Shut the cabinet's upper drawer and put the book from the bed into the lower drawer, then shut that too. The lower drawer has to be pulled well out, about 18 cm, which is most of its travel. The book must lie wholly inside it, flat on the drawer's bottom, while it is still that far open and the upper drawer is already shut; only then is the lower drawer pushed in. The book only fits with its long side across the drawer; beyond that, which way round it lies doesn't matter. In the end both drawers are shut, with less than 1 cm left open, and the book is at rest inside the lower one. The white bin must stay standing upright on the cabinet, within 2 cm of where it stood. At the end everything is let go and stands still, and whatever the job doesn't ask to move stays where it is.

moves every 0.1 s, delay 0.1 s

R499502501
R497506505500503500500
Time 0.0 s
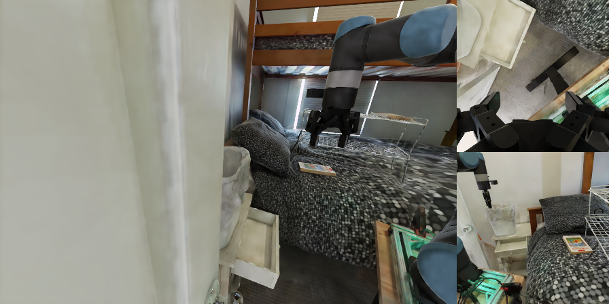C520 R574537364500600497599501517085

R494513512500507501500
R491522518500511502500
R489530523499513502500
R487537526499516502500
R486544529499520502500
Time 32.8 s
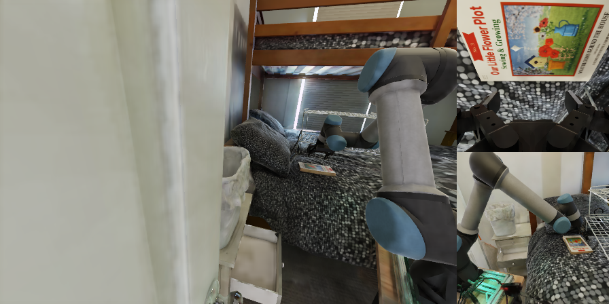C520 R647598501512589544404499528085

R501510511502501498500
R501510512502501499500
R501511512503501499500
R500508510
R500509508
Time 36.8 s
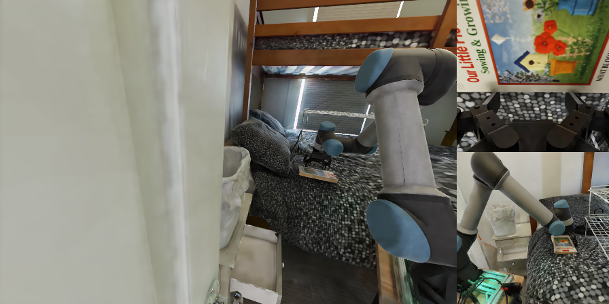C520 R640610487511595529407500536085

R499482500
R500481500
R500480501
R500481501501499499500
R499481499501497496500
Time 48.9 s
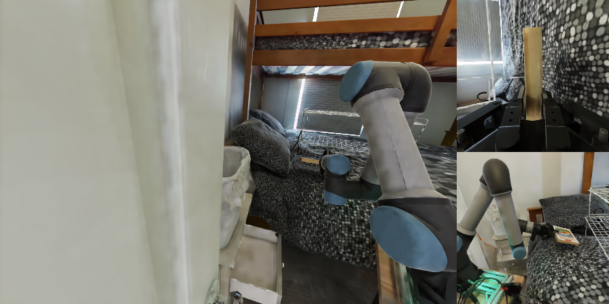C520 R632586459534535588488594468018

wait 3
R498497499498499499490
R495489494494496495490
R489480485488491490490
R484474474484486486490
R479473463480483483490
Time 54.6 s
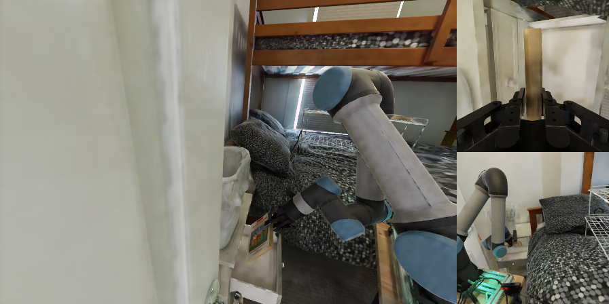C520 R547634388442580518577560480018

R496513502
R496513502
R495514502
R494516502
R494516502
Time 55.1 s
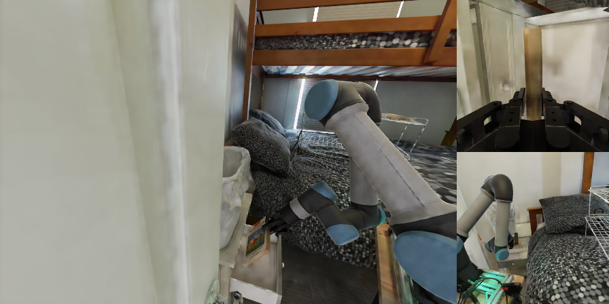C520 R544640389441579517576561479018

R495513502
R495513502
R495514501
R494516502
R495512501
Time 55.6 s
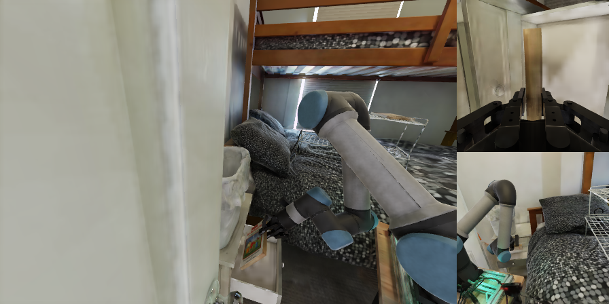C520 R542646390441579517576561479018

R495512502
R495513501
R495515502
R495515501
R495516502
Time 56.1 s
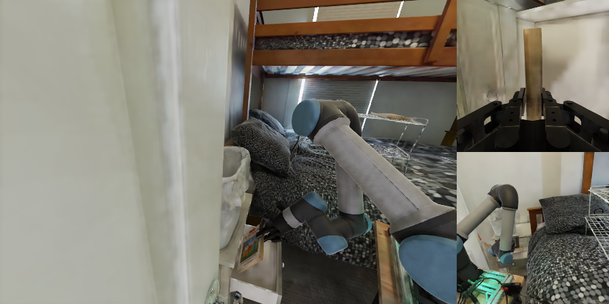C520 R540652390441579517576561479018

R494515501
R496512501
R497509501
R498509501
R497509501
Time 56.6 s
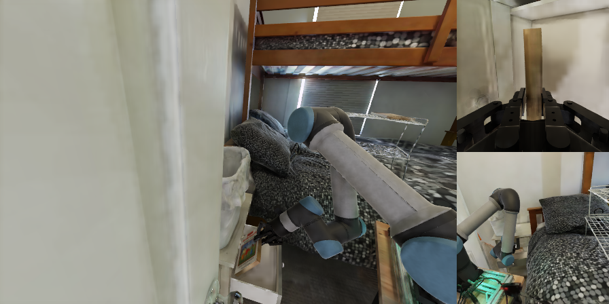C520 R538657391441579517576561479018

R498506500
R499503500
R500501500500501500516
R499501500500501500516
R499501500500500500516
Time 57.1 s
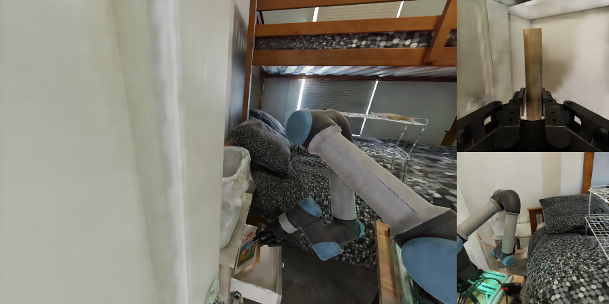C520 R538658391441579517576561478026

R498501500500500500508
R498503501499500499506
R497505501499500497506
R497509501498500495516
R496510501499500493511
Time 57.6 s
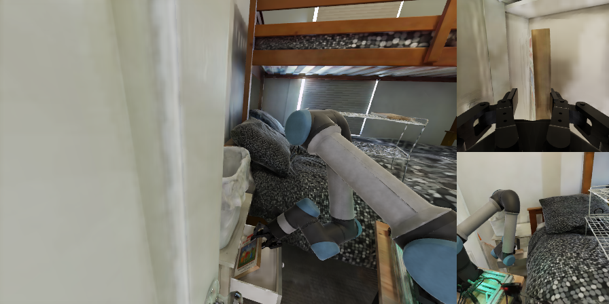C520 R537660391444581516578559478041

R498511502498500493518
R500510502499500493509
R502511501498500494515
R502511501499500493508
R502511501498500493509
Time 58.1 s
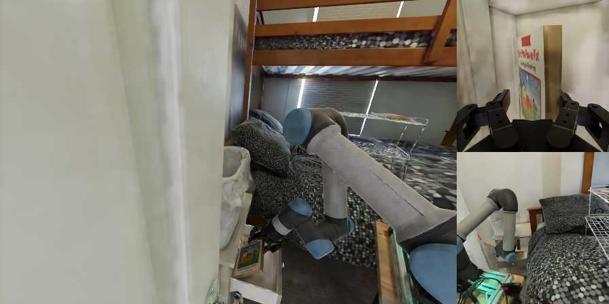C520 R537666391453587513584549476066

R502510501499500493500
R503510501498501493500
R503510501499501493500
R503511501498500492500
R502511501498500492500
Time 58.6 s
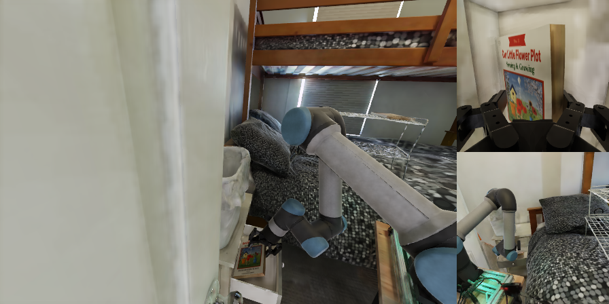C520 R539672390463592510589538475068

R502511500498500492500
R502510500499500492500
R502504501499500495500
R502499501
R502492501
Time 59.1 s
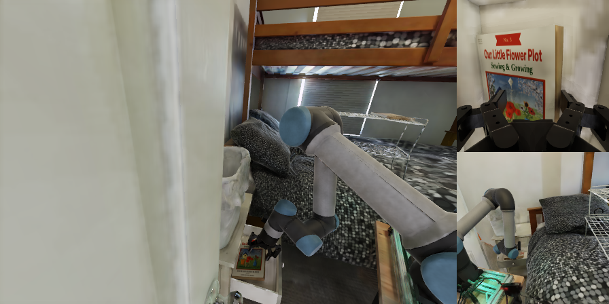C520 R540676390473596507592528474068

R503490501
R505486501
R505485501
R505483500
R505483500
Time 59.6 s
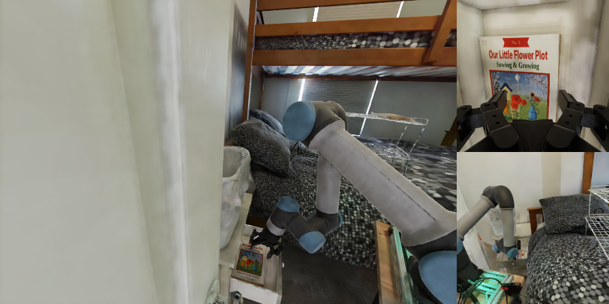C520 R542671389473596507592528474068

R505482500
R504484500
R504484500499504500500
R505484499498507500500
R505484500498509500500
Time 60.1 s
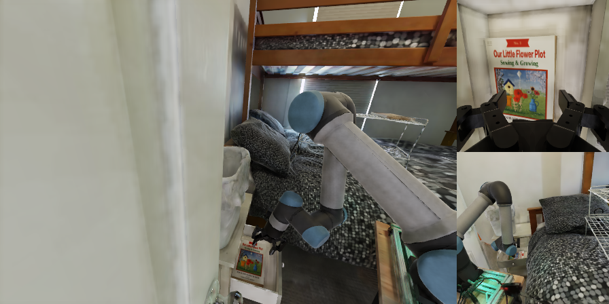C520 R544664389473596507591528470068

R506484500496511500500
R506484500495514500500
R505488500496511500500
R504489499496513499500
R505489499495515499500
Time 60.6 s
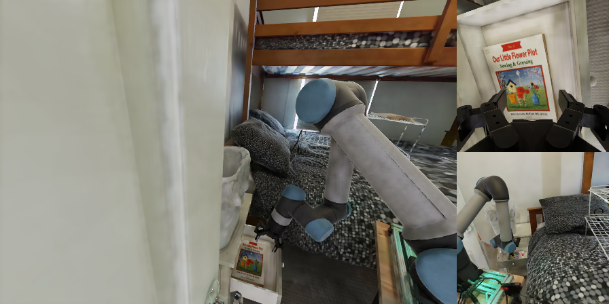C520 R546659388474596506585526454068

R506485499493520499495
R507485499493520500495
R507484499493520499493
R507485498493520499500
R506485498493520499500
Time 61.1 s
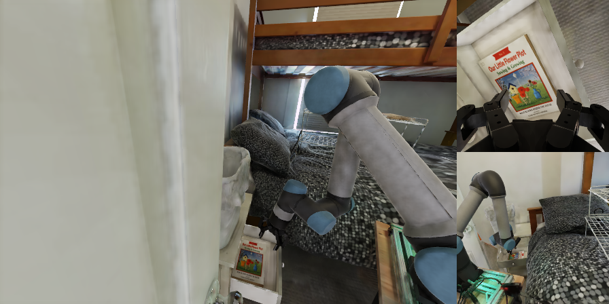C520 R549653387477597502567518428061

R506485498492521500500
R504490500495513500500
R502494500498506500500
hold
hold
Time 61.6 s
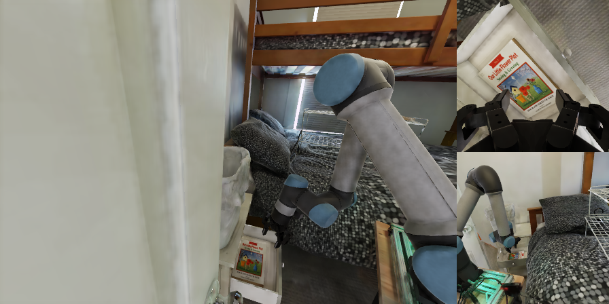C520 R550650386477597500553512416061

hold
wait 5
R503502499498504500500
R506503498497507499500
R511506496494512499500
R513507494493514499500
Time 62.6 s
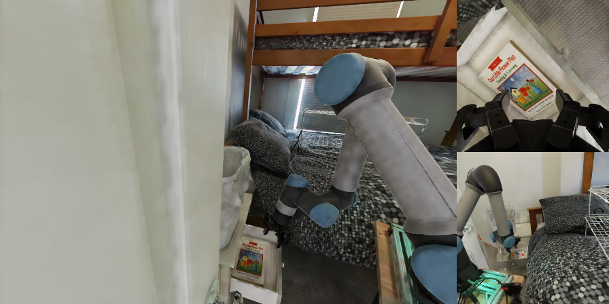C520 R552650386478598499547510412061

R512507495493513499500
R512507494494513499495
R513509493493514498495
R512508493494514499500
R512508494493514499500
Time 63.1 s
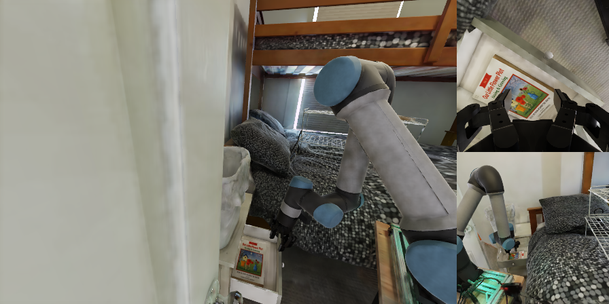C520 R558652384479598494527500404056

R513508493493514499500
R512508494493513498500
R512508493493513498500
R512509493493514499500
R512508493493513499500
